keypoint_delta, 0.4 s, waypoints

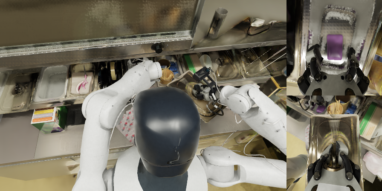R 251 672 459, -47 65 60, 79 0 61, 9. L -14 792 637, -18 82 54, 95 0 31, 83. Camera 1017, 0 84 54, 100 0 0

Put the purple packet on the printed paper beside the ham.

R500500500508500506493500494 L502523504493505492504504489
